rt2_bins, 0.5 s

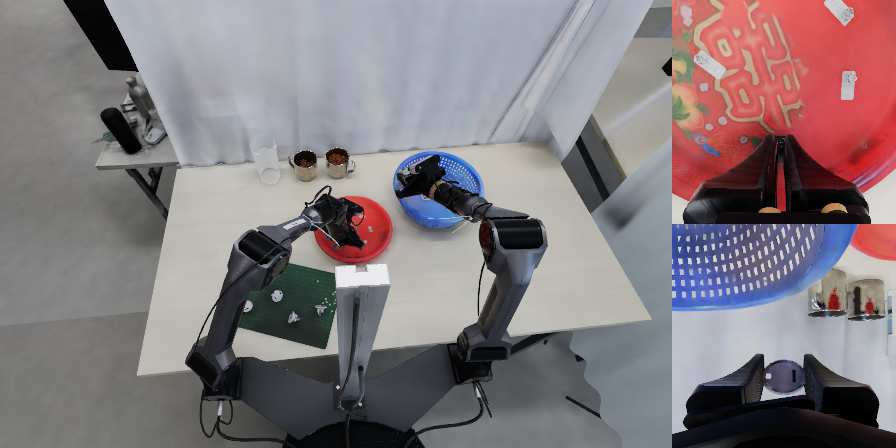R 503 -212 169, 79 43 -43, -48 88 0, 33. L 365 -17 28, 11 -14 -98, -64 -77 4, 8. Camera -161 35 972, 53 -3 -85, -6 -100 0

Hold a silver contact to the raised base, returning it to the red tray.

0 141 85 112 120 146 103 255 127 128 121 130 128 128 255
